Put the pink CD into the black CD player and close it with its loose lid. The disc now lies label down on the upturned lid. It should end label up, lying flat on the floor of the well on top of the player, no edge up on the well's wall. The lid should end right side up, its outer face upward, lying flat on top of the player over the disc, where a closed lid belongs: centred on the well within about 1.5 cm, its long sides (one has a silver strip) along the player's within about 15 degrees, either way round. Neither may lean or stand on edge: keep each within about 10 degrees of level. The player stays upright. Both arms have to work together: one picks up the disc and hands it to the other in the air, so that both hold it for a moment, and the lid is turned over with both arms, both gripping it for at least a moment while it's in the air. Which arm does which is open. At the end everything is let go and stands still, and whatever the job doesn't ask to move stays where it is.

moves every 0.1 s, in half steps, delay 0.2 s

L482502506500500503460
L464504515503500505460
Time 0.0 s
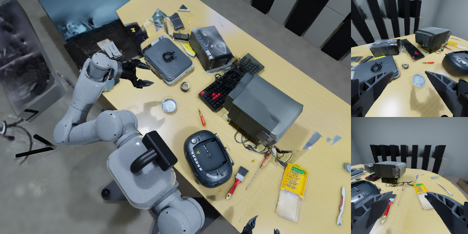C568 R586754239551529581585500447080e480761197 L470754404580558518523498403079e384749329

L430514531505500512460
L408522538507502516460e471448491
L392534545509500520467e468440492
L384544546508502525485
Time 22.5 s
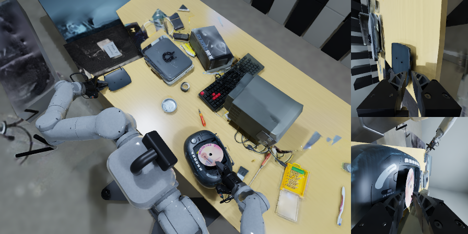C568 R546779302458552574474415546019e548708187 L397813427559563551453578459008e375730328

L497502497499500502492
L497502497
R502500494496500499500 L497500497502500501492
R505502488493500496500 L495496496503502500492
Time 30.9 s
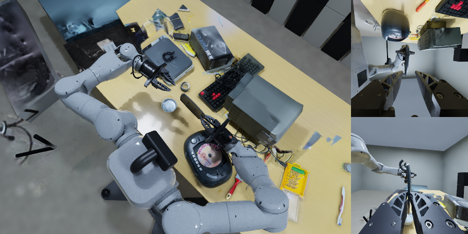C568 R528753348430484570571490569006e574705247 L495741381578510439562500579029e388726366

R558488380542530415495e442518275 L473488529e497480503
R559496375546530401495e412536268 L487498513
R563502371547530391495e380550273 L496500505
R563516371546524382495e356564292
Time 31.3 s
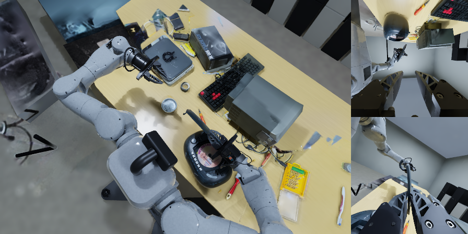C568 R536753330436500577566449555006e570703219 L487738388579509439561500579029e388724366

R561526374543520377495e333576317
R556552383535516383495e341570357
R550568393528512388495e351568392 Le499486502
R534564427520508423495e400552435 Le499486502
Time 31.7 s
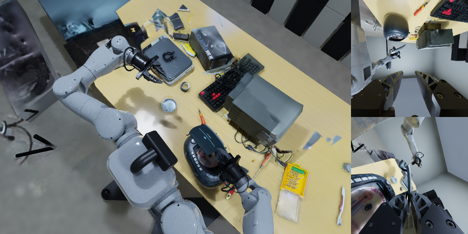C568 R544758312448517584527410535006e553711191 L487738388579509439561500579029e388724366

R519558456513504453495e447530469
R505532481507504485495e481512489
R501508496
hold
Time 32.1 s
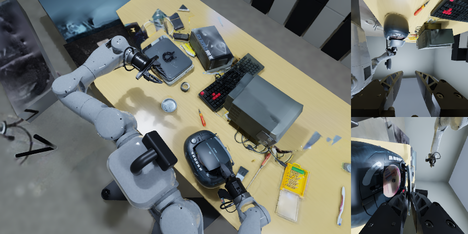C568 R549769300461527588488404524006e538718180 L487738388579509439561500579029e388723366

hold
hold
hold
hold
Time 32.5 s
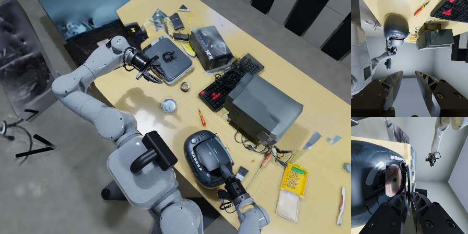C568 R549769300461527588489404524006e538718180 L487738388579509439561500579029e388722366

hold
R496516502
R495534503
R492538501
R494530501496498502495
R496518502485498496515
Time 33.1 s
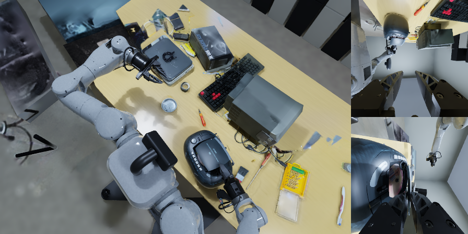C568 R549773300462526589489403523006e540717181 L487738388579509439561500579029e388722366

R495510506476500491515
R495498512473500488511
R494498513469498487500
R500498500476498488500
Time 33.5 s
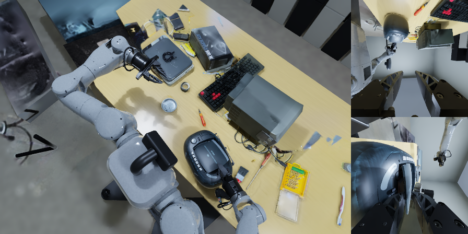C568 R548778301464539585486408536019e540716182 L487738388579509439561500579029e388722366

R505498488485498490500
R511502478488500493500
R513500475489498494500
R518478463497500497500
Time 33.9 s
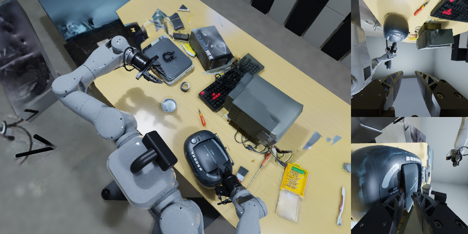C568 R549779299466555576479417551019e539717181 L487738388579509439561500579029e388722366

R524454452504500501500
R526448456507502501500
R527454465506504499500
R514474480
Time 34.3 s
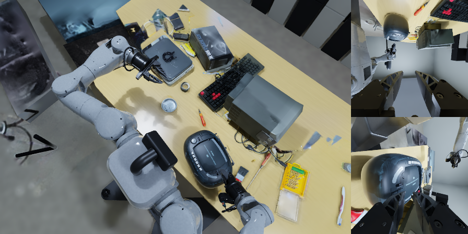C568 R551773291465556575478417552019e531720177 L487738388579509439561500579029e388722366

R508494494
hold
hold
hold
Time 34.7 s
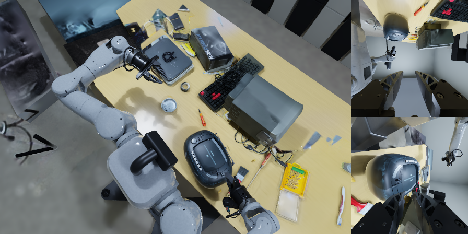C568 R554769288467555577479416550019e526721176 L487738388579509439561500579029e388722366

hold
hold
hold
hold
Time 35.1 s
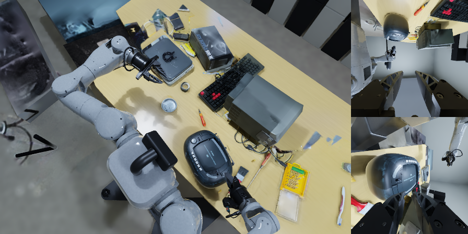C568 R554769288467555577479416550019e526721176 L487738388579509439561500579029e388722366

hold
hold
hold
hold
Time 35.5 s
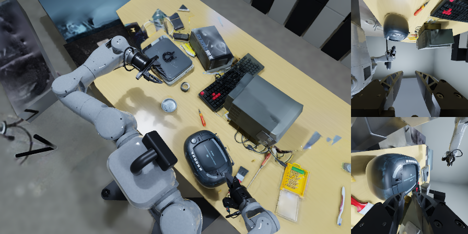C568 R554769288467555577479416550019e526721176 L487738388579509439561500579029e388722366

hold
hold
hold
hold
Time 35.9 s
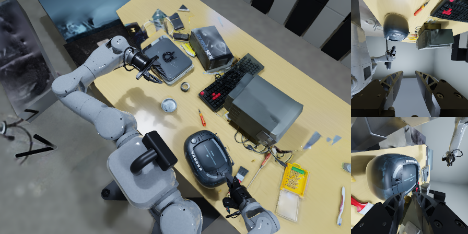C568 R554769288467555577479416550019e527721176 L487738388579509439561500579029e388722366

done
